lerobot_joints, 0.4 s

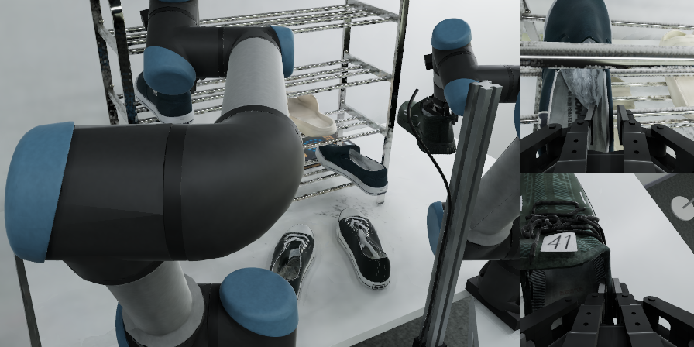R joints -202 -123 139 -134 -108 2, 340 -377 274, 30 -47 -83, -53 -81 26, 5. L joints -205 -121 120 -126 -86 -23, 429 267 419, 57 -19 -80, -7 -98 18, 20. Camera -544 555 787, 79 -37 -49, -42 -91 0
{"right_j1.pos": -202.5, "right_j2.pos": -122.9, "right_j3.pos": 139.0, "right_j4.pos": -134.4, "right_j5.pos": -108.4, "right_j6.pos": 2.5, "right_grip.pos": 6, "left_j1.pos": -204.9, "left_j2.pos": -120.6, "left_j3.pos": 119.8, "left_j4.pos": -125.7, "left_j5.pos": -86.0, "left_j6.pos": -22.6, "left_grip.pos": 24}

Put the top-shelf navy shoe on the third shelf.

{"right_j1.pos": -202.5, "right_j2.pos": -122.9, "right_j3.pos": 139.0, "right_j4.pos": -134.4, "right_j5.pos": -108.4, "right_j6.pos": 2.5, "right_grip.pos": 0, "left_j1.pos": -206.1, "left_j2.pos": -125.5, "left_j3.pos": 112.9, "left_j4.pos": -113.8, "left_j5.pos": -85.2, "left_j6.pos": -23.6, "left_grip.pos": 24}
